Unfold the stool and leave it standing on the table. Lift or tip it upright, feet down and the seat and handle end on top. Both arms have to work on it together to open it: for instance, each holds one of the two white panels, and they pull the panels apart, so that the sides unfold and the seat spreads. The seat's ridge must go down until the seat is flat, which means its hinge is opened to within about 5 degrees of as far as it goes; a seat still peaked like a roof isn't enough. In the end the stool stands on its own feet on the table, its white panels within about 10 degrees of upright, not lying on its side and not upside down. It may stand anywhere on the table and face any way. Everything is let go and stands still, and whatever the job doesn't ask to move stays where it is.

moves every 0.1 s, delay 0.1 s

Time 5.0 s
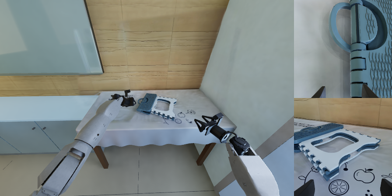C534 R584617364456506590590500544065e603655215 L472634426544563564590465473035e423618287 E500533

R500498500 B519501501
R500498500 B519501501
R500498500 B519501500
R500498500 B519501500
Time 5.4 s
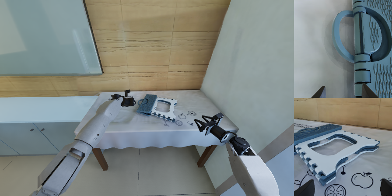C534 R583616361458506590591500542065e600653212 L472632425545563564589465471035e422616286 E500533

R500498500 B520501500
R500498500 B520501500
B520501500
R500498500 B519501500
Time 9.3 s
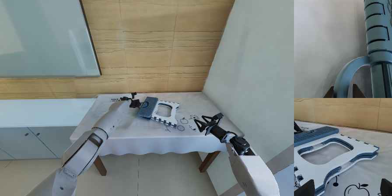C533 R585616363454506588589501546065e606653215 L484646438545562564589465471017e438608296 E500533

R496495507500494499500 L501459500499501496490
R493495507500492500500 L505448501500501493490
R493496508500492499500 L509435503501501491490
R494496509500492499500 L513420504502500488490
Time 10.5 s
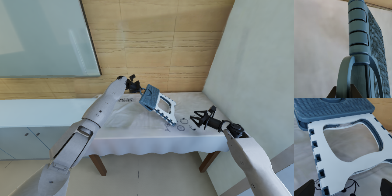C533 R577615371427509568568499573065e618645231 L491599431556559558580444481012e432598300 E500533

R493496509500491499500 L537418489504501496490e505472514
R494495509500491499500 L546427488507502504490e504465516
R493495509500491499500 L546431487509503511491
R493496509500492499500 L544439487509503515491
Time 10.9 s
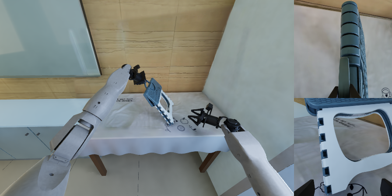C533 R573615373419510558558499581065e620642238 L502580428551560561584448481010e434591304 E500533

R492496508500492499500 L545445487509503516491
R491497507500491499500 L548453486509503516491e513458516
R490498508500491499500 L550458485509503517491e513455515
R490498508500492500500 L548461485508502518491
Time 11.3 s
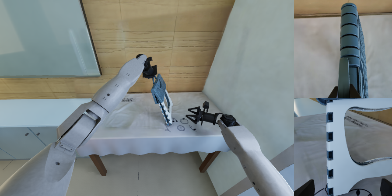C533 R569615376412512546546499589065e622639246 L519568423535566567594475476010e442579310 E500533

R489498507500492500500 L544467486507502518491
R488499506500492500500 L549473485506503515491e527465510
R488500506500493499500 L550477484506503514491e525463509
R490500505500494499500 L545482485505502512491
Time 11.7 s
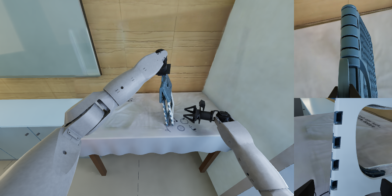C533 R565616377408513536536500593065e621636253 L535564419518568571597501474010e449568313 E500533

R490500504500494500500 L541488487504502509491
R492500504500495500500 L534494488503502507491
R492500504500496500500 L527497490502502505491e509463502
R492499502500496499500 L521499491501501504491e507470501
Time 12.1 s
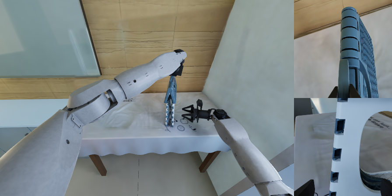C533 R562617378405513530530500595065e620634257 L547563416511565576596514474010e455556315 E500533

R493500502500497499500 L516501493
R496499502 L511502494
R498498501 L507503495e502491500
R497499500 L505502496e500491500
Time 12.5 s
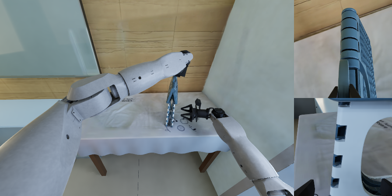C533 R561617379405514528528500596065e620634258 L550563415509564576595517474010e456550315 E500533

R497499500 L505502496
R498499500 L505503496
L504502496
L503502497
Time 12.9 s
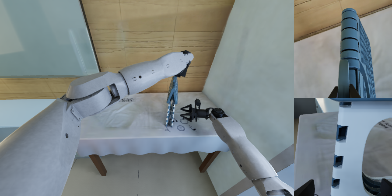C533 R560617379405514527527500596065e620634259 L551563415510564576595516474010e456549315 E500533

L503502497
L502502497
L501501497
L501501498
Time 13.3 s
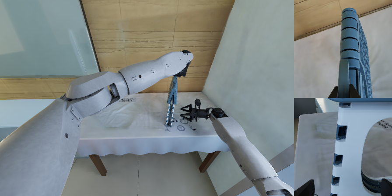C533 R561617379405514527527500596065e620634259 L551563415510564576595515474010e456549315 E500533

L501502499
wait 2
R490497504
R480496509
R473496510
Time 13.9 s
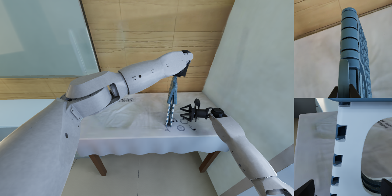C533 R559617380405514527527499596065e619634260 L551563415510564576595515474010e456549315 E500533

R473497510
R479499508
R483500506
R487499504
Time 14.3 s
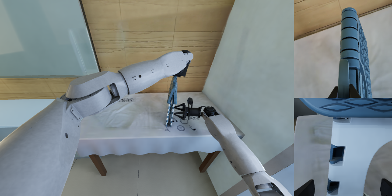C533 R548617383405514527527499596065e613634263 L551563415510564576595515474010e456549315 E500533

R490499503
R496499502500500501460
R499499502500500501460
R501499501499500501460
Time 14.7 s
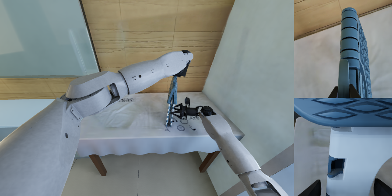C533 R546617384405513527527500596043e611635264 L551563415510565576595515474010e456549315 E500533

R501499501500500500460
R501499501500501500460
R501499501500501500460
hold
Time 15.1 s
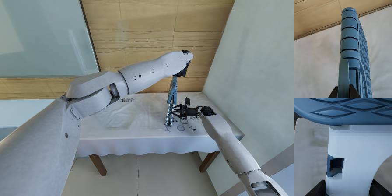C533 R546617384404513526527500596043e611635265 L551563415510565576595515474010e456549315 E500533

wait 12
L500500499500501501540
L500500499500501501540
L498484497501500500540e495475498
R500498499 L497460496503500499529e493462497
R500498499 L486445498505507496515
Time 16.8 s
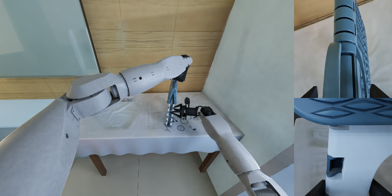C533 R546617384405513527527500596043e611635265 L551570411509570571594517471059e453547315 E500533

R500498499 L473440504507513492507
L452463513506516491500e436480487
L442484519504518491500e432487484
L443493516505520491500
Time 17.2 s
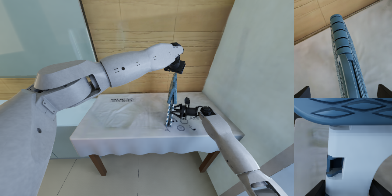C533 R546617384405513527527500596043e611635265 L542557412534564569586508450065e438539311 E500533

L450491511506523488500e441503481
L457500502506525488500e446511481
L461511497506526488500e452518482
L467524489505527488500e458528483
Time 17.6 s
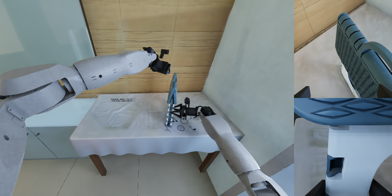C533 R546617384405513527527500596043e611635265 L531557413562553558569499427065e421543306 E500533

L471534484504527488500e465534485
L478541479504526489500e473538487
L484542477504524489500
L491542476504522490500
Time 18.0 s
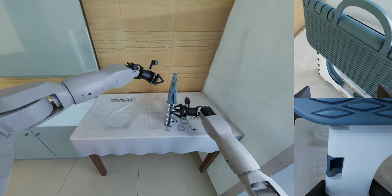C533 R546617384405513527527500596043e611635265 L524572405584542535541494409065e411554302 E500533

L495539476504522490500
L499539477505522490500e507538499
L502541478505522490500e516542502
L510546479504522490500e527542506
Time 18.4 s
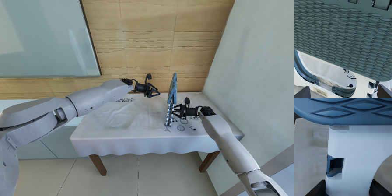C533 R546617384405513527527500596043e611635265 L522588395596528508510494401065e411567300 E500533

L515550482503521492500
L519542488503517494500
L520529494503513494500
L517516498503509495500
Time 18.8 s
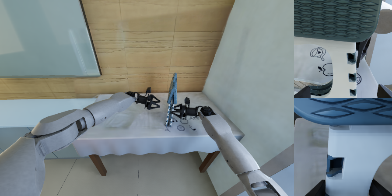C533 R546617384405513527527500596043e611635265 L527610387597516480481496402065e423582303 E500533

L514508500503507496500
L508500501503504498500
L503493504503501499500
L501490503
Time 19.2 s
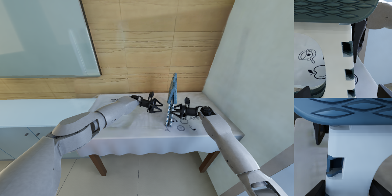C533 R546617384405513527527500596043e611635265 L530615387596513474475498403065e432586305 E500533

L500489503
L500490503
L499490503
L499491502
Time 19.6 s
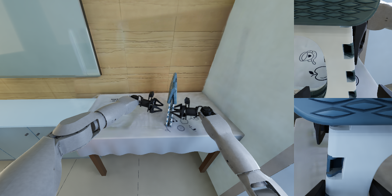C533 R546617384405513527527500596043e611635265 L530613387596513475475499403065e432586305 E500533

L500495502
L499497501
hold
hold
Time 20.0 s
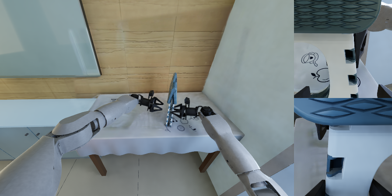C533 R546617384405513527527500596043e611635265 L530612388596513475475500403065e432585305 E500533

L509499499
L518500499500500501500
L524501497
L527500494
L524500493
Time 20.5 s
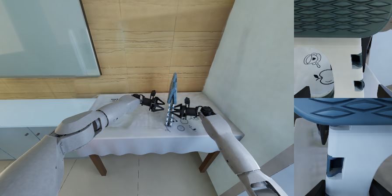C533 R546617384405513527527500596043e611635265 L536612388596513476476501403065e435586306 E500533

L518502494
L513502495
L510502496
L506501497499500501460
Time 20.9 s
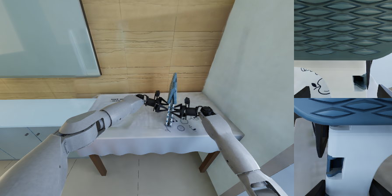C533 R546617384405513527527500596043e611635265 L541612387596513476475501403065e437586307 E500533

L504501498499500501460
L502501498499500500460
L502501501499499500461
L502501501500499500461
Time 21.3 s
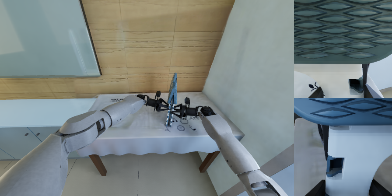C533 R546617384405513527528500596043e611635265 L542612386596514475474501403040e437586307 E500533

L502500501500499500461
L502500500
L502499501
hold
hold
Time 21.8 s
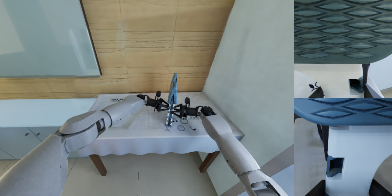C533 R546617384405513527528500596043e611635265 L542612386596514475475501403040e437586307 E500533

hold
R505496498 L496495501500500501490
R509492497499500499490 L491492503
R515491494499499497490 L482491505500500503490
R523489492499499497490 L475490507501500504490
R530489493499500497490 L467489510502500504490
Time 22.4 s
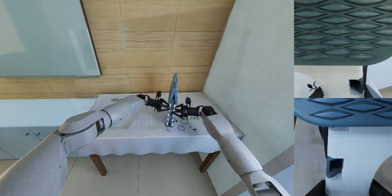C533 R549617382405517525525501597043e614634264 L542612384595516473473499404037e436584307 E500533

R534490495499502496490 L461490515502499504464
R526491500500503498490 L468491515501497502464
R525491501500503498490 L470491514501497502464
R521492500501502499461 L474492511501498502490
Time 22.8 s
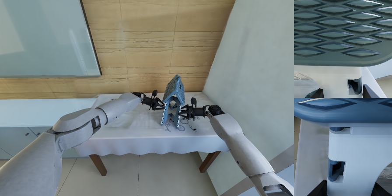C533 R558617379405522524525501597040e620632262 L532612387594522474473499404037e432582307 E500533

R520491500501502499461 L479492509
R518491500501502499461 L481491508501500501490e495498499
R515491501 L482492507
R512491501501502499490 L484492505501500500490
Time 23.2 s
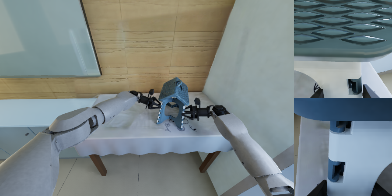C533 R563618378406524524525501597040e623630260 L526612390593525474474499404037e431581306 E500533

R511490501 L487492504
R509490502 L490492503
R509490502 L490492503
R510490501 L488491504
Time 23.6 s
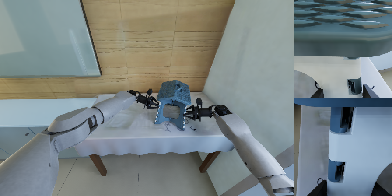C533 R565618377406526524525501597040e625630259 L524612390593525474474499404037e430582306 E500533

R510490501 L487491504
R508490502 L489491504
R507489503 L491491503
R506489503 L492491503
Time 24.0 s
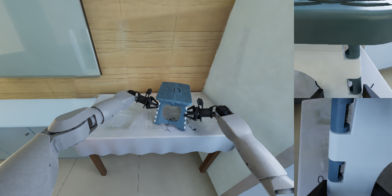C533 R566618377406526524525501597040e625630259 L523613390593526474473499404037e430582306 E500533

R506489503 L492490503
R505489503 L492490503
R505491503 L492491503
R504493503 L493493503
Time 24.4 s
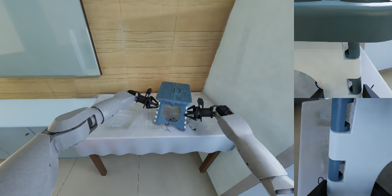C533 R567617377406525525526501597040e625630259 L523612390593525474474499404037e430582306 E500533

R504496502 L493495503
R504496502 L493496502
R504496502 L493496502
R504497502 L493496502
R504497502 L493496503
R504496502 L494496503
R504497502 L493496502
R504497502 L494496502
R504497502 L494496502
R504497502 L493496503
R504497502 L494496503
R504502502 L494501502
R504508502 L493506503
R504509502500501499531 L493508502500499501534
R504509501499500499531 L493509502499499501534
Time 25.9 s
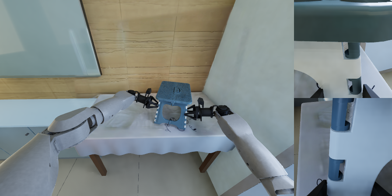C533 R567617377406524525526499597041e626630259 L523612391594524474473501404039e430582306 E500533

R503507500499500499529 L493506502499499501531
R497509497497499499509 L499505498499501501511
R501509494497499500500 L495504497
R507510492497499500500 L487504498
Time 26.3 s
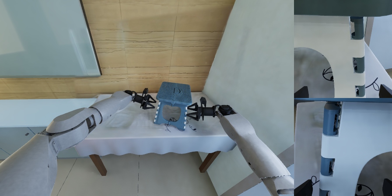C533 R571615379407523528528497596069e627629258 L517613393594524477476500403069e428582305 E500533

R513508487497498499500 L482499497
R516507484496498499500 L479495494
R514505483496499499500 L481493493
R510504483496499499500 L486494493
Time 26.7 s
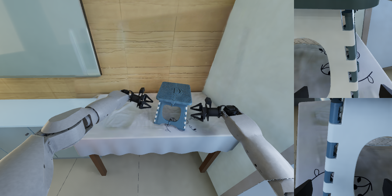C533 R578614376407523528528497596069e630628256 L510611394594524477476500403069e426581305 E500533

R503506484496498500500 L497498493
R501508487496498500500 L504502493
R497510491496498500500 L507504493
R494511493496498499500 L507504494
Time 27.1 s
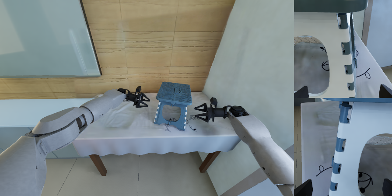C533 R582612372407523528528497596069e633627253 L505609393594524478477501403069e422580303 E500533

R493510495496499499500 L506504495
R493511495497499500500 L504502497
R493511495497498500500 L502501498
R494512496496498500500
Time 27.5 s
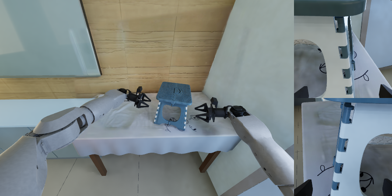C533 R582612372407523528528497596069e634627252 L507609392594524476476501403069e422580303 E500533

R495507498
R497504499
R498501499
hold
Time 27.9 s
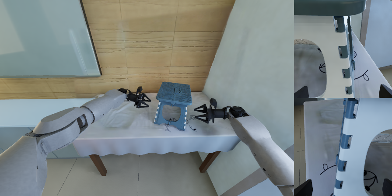C533 R581613371407524527527499596069e634628252 L507609392594525476476501403069e422580303 E500533

hold
hold
hold
hold
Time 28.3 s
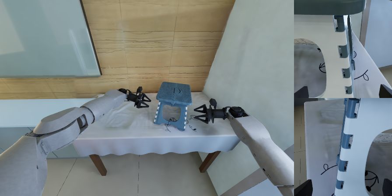C533 R581613371406524526527499596069e633628252 L507609392594525476476501403069e422580303 E500533

hold
hold
hold
hold
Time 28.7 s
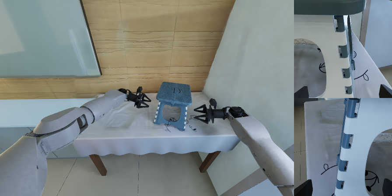C533 R581614371406524526527499596069e633628252 L507609392594525476476501403069e422580303 E500533

hold
hold
hold
hold
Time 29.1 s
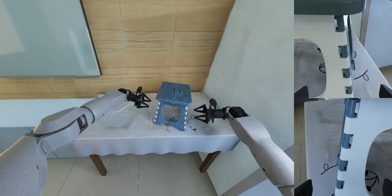C533 R581614371406524526527499596069e633628252 L507609392594525476476501403069e422580303 E500533

done
